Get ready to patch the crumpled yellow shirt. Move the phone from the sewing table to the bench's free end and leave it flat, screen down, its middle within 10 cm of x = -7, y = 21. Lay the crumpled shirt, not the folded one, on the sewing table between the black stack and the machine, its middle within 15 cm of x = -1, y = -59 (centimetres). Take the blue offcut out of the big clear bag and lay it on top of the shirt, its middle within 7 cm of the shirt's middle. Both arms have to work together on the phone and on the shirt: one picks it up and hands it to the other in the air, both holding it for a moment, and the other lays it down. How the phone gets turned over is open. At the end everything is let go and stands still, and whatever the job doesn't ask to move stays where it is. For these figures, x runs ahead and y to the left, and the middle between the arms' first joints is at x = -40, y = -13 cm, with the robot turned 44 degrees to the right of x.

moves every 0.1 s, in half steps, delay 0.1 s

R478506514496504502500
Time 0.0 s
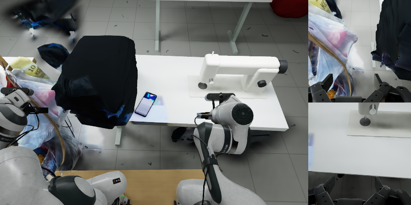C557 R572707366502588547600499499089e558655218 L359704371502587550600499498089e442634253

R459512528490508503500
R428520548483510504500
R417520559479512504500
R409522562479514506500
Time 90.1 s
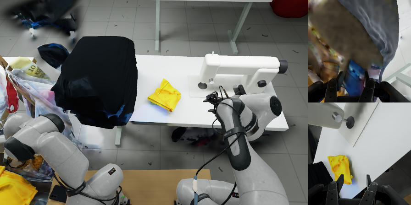C557 R570701377463579549547561437055e560645230 L300813360507596527544473585050e386675324

L499510506
L500510504
L498510502
L498510502
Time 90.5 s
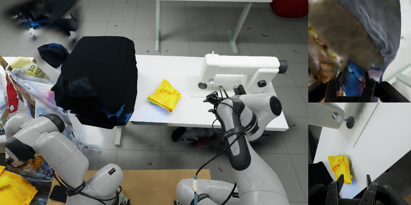C557 R570701377463579549547561437055e560645230 L300815360507596527544473586050e385676325

L498510504
L500508504
L500508504
L500508502
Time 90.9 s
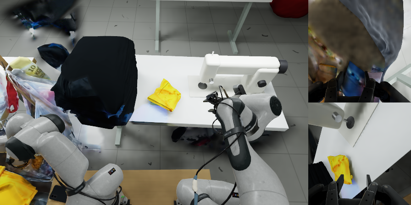C557 R570701377463579549547561437055e560645230 L301817361507596527544473586050e385677325

L498510502
L498510504
L500510504
L502508504
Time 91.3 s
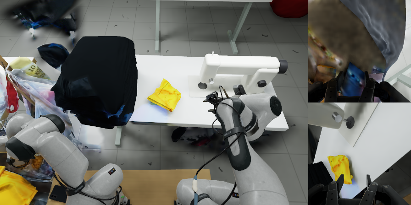C557 R570701377463579549547561437055e560645230 L300818361507596527544473586050e385678325

L502504502
L504504502
L504502502
L504502502
L500500500
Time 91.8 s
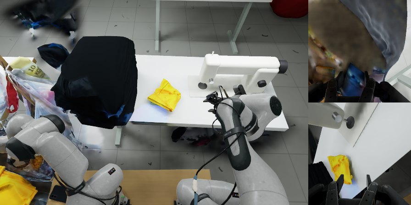C557 R570701377463579549547561437055e560645230 L300818361507596527544473585050e384678325

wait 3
L500500500500500500473
L500500500500500500473
L502500502500500500475
L503500506500500500485
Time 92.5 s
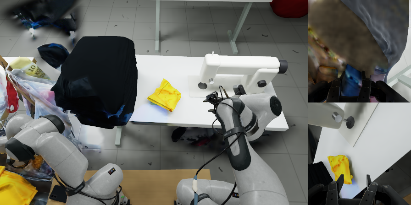C557 R570701377463579549547561437055e560645230 L300818360507596527544473586037e384678325

L504502504500500500485
L502502504500500500485
L502500504
L502500504
L502500504
L502500504
L502500504
L502500504
L502500504
L502500504
L502500504
L502500504
L502500504
L502500504
L500490498
L499480492
L497462488504500500490
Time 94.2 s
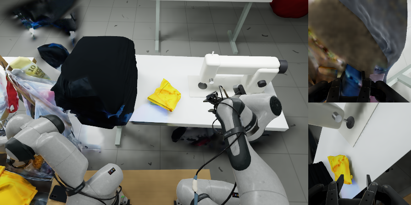C557 R570701377463579549547561437055e560645230 L300816360507596528544472585037e385676324

L496452479506500501490
L496454479506500501490
L498460484506500501490
L499478492
